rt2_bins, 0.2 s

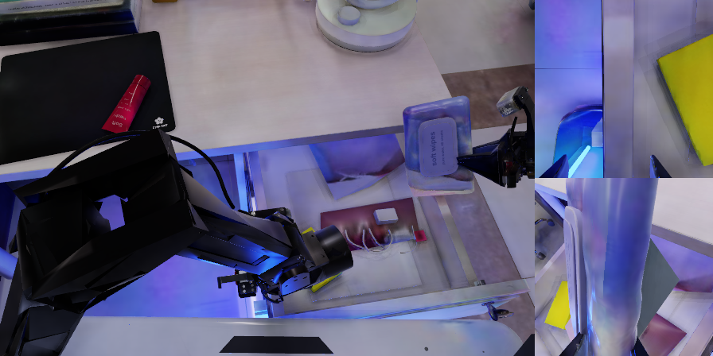R 327 -290 54, 32 77 -55, 70 -58 -41, 24. L 180 15 -86, 29 9 -95, 17 -98 -4, 47. Camera -35 18 616, 50 1 -87, 1 -100 0

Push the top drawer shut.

0 128 128 128 128 128 128 255 127 128 116 129 128 129 230
